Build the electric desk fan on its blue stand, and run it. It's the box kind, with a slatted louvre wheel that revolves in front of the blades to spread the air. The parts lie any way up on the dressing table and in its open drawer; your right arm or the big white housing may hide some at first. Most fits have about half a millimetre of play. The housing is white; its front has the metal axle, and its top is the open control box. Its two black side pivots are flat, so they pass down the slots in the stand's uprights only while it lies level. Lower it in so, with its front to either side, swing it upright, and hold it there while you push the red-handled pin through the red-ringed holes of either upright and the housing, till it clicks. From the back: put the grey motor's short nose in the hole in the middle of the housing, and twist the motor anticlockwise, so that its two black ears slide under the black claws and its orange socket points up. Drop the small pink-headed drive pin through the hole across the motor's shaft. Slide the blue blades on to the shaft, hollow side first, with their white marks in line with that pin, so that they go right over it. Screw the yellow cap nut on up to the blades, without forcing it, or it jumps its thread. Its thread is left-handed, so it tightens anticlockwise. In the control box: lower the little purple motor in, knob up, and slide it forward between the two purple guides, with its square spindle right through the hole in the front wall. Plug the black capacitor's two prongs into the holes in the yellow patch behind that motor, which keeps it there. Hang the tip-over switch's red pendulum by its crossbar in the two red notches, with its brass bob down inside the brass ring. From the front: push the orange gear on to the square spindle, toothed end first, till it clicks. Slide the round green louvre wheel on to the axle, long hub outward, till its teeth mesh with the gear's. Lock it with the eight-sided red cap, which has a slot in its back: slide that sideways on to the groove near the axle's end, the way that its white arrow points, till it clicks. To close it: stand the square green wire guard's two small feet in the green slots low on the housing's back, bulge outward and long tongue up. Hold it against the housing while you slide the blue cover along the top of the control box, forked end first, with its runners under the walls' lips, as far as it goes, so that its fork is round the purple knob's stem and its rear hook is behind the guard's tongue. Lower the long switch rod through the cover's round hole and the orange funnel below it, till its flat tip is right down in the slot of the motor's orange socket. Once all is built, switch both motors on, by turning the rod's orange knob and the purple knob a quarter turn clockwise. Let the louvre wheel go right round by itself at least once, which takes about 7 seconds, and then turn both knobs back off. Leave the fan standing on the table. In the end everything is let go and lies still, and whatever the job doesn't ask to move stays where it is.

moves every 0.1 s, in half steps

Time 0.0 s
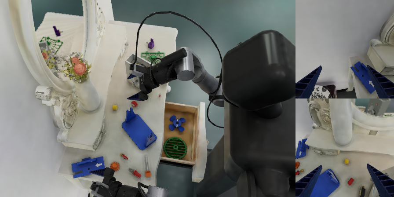C560 R472730393417556498497499600104e577727391 L435735291409529528529499596103e562729261

R507496517497496494500
R514492534492492489500
R515484556492490485500e479470598
R520482562491486483500e484458616
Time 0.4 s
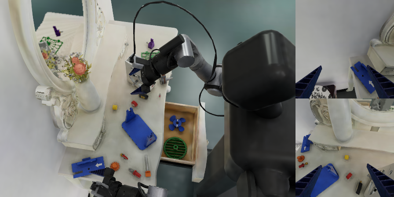C560 R476728399424563487488506599104e574723403 L435735291409529528529499596103e562729261

R521482570495486483500
R521482568493488483500
R523480565496492485500e497446582
R525480565499494484500e505438584
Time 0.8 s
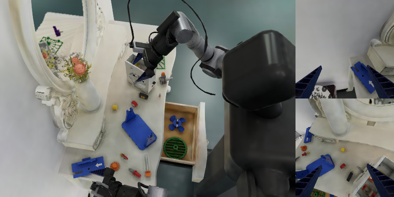C560 R480724410432570478481511597104e572715419 L435735291409529528529499596103e562729261

R530484564505504481500
R530482562509514480500
R526480559509520480500e501442555
R524480559509526480500e505434556
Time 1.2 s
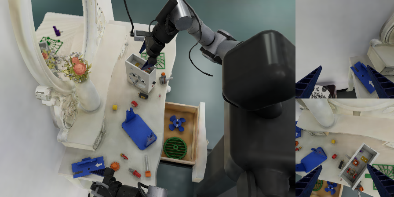C560 R487720425443582489494508599104e571702432 L435735291409529528529499596103e562729261

R524486561509528478500
R522484559505526479500
R518482562505528481500e498432539
R520484564505530481500e504424540
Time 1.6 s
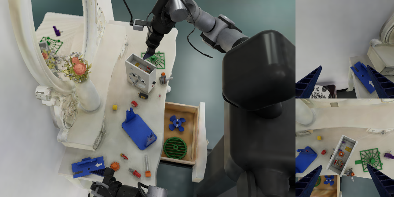C560 R491717436454589502513505599104e570690440 L435735291409529528529499596103e562729261

R520486564505528481500
R520484562503528483500
R520482562502530486500e501436520
R522482561502530488500e503438518
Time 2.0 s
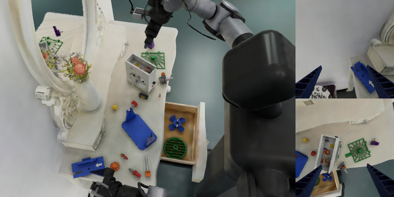C560 R496713451468594514537499593104e570676445 L435735291409529528529499596103e562729261

R512490537503518491500
R511490529501516496500
R516488534501520496500e514460510
R514484536502518498500e516450512
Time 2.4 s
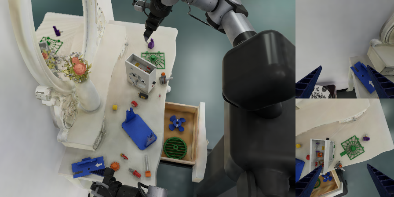C560 R498710458474595519549496587104e571669447 L435735291409529528529499596103e562729261

R512494526502512498500
R509496519500512498500
R509494517500512498500e511466504
R507492517502510500500e517458505
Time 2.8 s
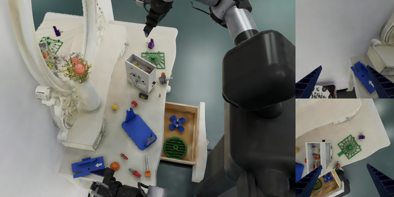C560 R500709461476595521556496583104e573663448 L435735291409529528529499596103e562729261

R509496517502508500500
R508498511500508498500
R506496511500508500500
R506494511500508500500e514460502
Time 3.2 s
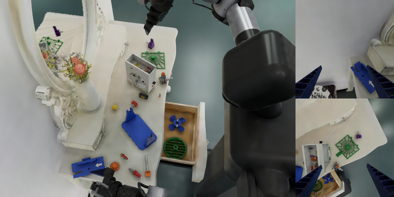C560 R501708464477595522560496580104e574660448 L435735291409529528529499596103e562729261

R506494511500508500500e516450501
R506498511
hold
hold
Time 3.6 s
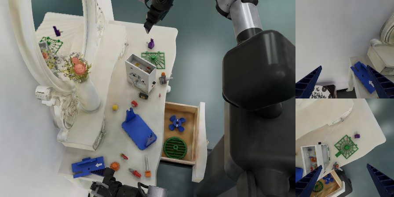C560 R502708465478595523562495578104e576654448 L435735291409529528529499596103e562729261

hold
R493500483500500500483
R484500464500498500483
R477500447498496500491
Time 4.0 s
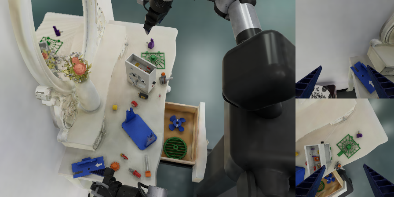C560 R500708461478595523562495578088e574655448 L435735291409529528529499596103e562729261

R474500437e473492494
R472500436498496500500e468490493
R472500438
R474514439498496498500
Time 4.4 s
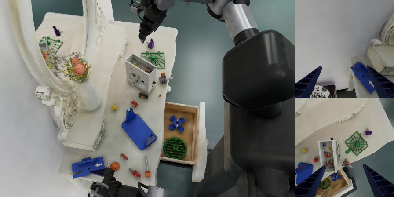C560 R494708447478595521561497579087e567656446 L435735291409529528529499596103e562729261

R474526441
R480542453498496500500e481502495
R484552460e491498497
R492560473500498498500
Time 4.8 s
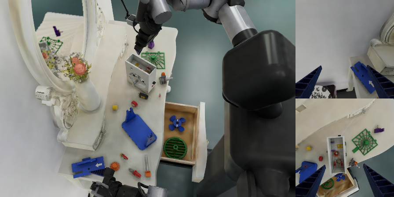C560 R490718438477596519559498580087e563659445 L435735291409529528529499596103e562729261

R492562475
R498540486
R498534488498498498500
R494538489
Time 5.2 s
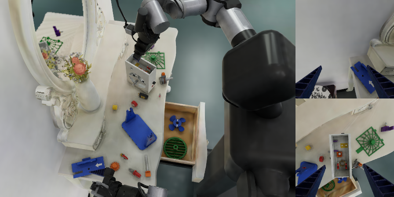C560 R488726434477596518558499581087e561663445 L435735291409529528529499596103e562729261

R498542490e498508498
R499526494e500500500
R497520496500498500500
R495518497
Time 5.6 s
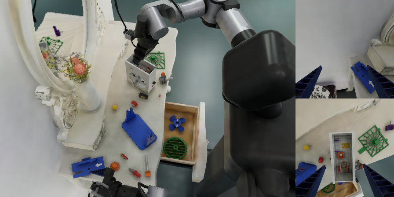C560 R488732433477596517558499582087e561664444 L435735291409529528529499596103e562729261

R500520498
R498516500
R498516500
R498514500
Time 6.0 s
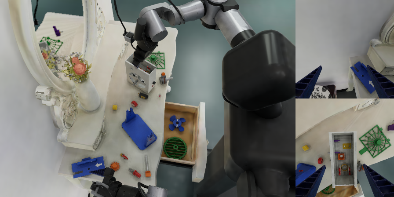C560 R487735433477596517558499582087e560666444 L435735291409529528529499596103e562729261

R500514500
R500514500
R500510500
R500504500
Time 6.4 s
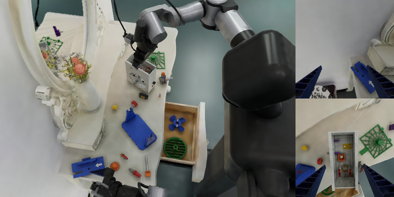C560 R487737433477596517558499582087e560667444 L435735291409529528529499596103e562729261

hold
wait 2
R498518502
R495534505498498498500
R498526502
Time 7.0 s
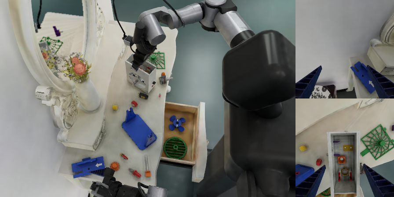C560 R486741433478596516557499582087e560669443 L435735291409529528529499596103e562729261

R497520505
R494524503
R498526502
R498514502
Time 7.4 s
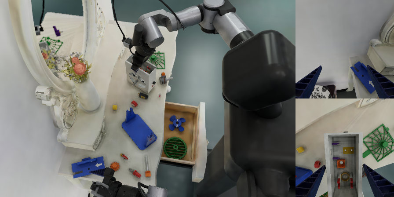C560 R485745434478596516557499582087e559671443 L435735291409529528529499596103e562729261

R498512502
R496512503
R498514502
R498514502
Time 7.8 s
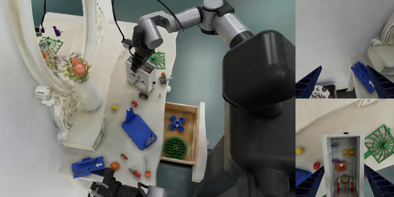C560 R485747434478596516557500582087e559672442 L435735291409529528529499596103e562729261

R500514502
R498512502
R498508502
R500504500
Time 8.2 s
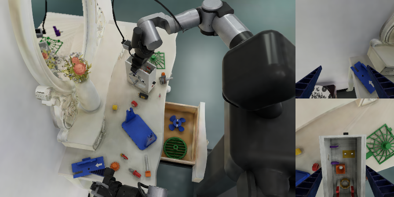C560 R484749434478596516557499582087e558673442 L435735291409529528529499596103e562729261

hold
hold
hold
R500502500500500500460
R500500500500500500460
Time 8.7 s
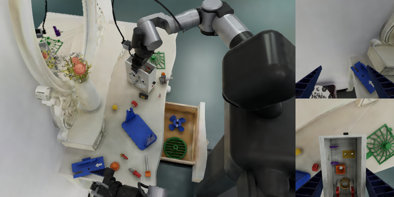C560 R484750434478596516557499582069e558673442 L435735291409529528529499596103e562729261

R500500500500500500460
R500500500500500500460
R500500500500500500460
R500500500500500500460
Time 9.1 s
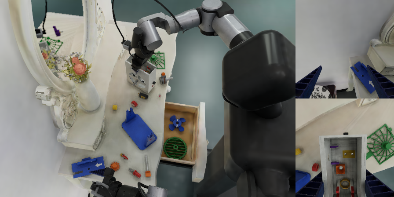C560 R484750434478596516557499582065e558673442 L435735291409529528529499596103e562729261

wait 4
R502480500
R502458500
R496448499509496509490
R495452497516490514490
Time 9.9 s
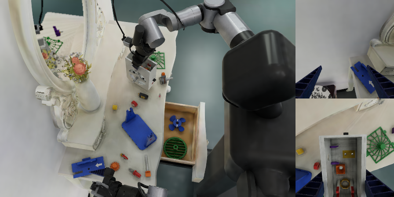C560 R485743434475595520556497583065e560670443 L435735291409529528529499596103e562729261

R502476489522484513490
R504490489529482516490
R509500480529480514490
R509500478529480514490
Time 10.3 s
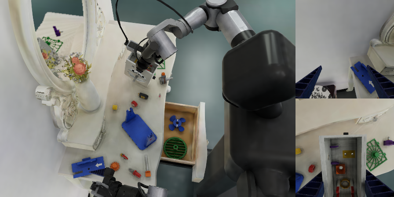C560 R485740433461585535546485588065e562669444 L435735291409529528529499596103e562729261

R508500476529478514490
R508504472528476512490
R508502472526476512490
R507502470525474514490
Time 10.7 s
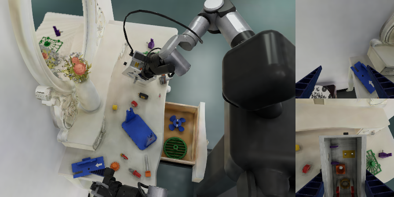C560 R486741428446572544533470590065e563673444 L435735291409529528529499596103e562729261

R507500470525474514490
R509502466522474513490
R507498467522474513490
R507498467522472513490
